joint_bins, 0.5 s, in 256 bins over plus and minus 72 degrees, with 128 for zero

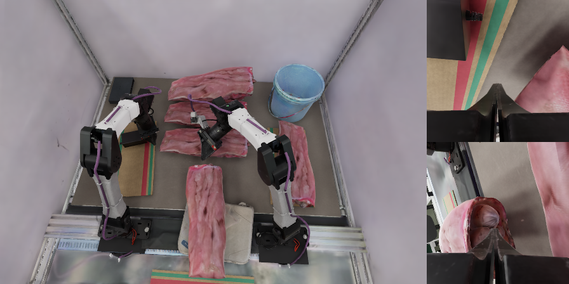R joints 32 123 106 -69 -52 -19, 266 12 130, -40 69 -60, 61 -28 -74, 0. L joints -7 117 93 -65 0 -33, 362 242 57, 1 0 -100, 44 -90 1, 0. Camera -110 -48 968, 47 2 -88, 4 -100 0

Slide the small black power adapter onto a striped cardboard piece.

128 128 128 128 128 128 0 127 132 118 139 129 128 0
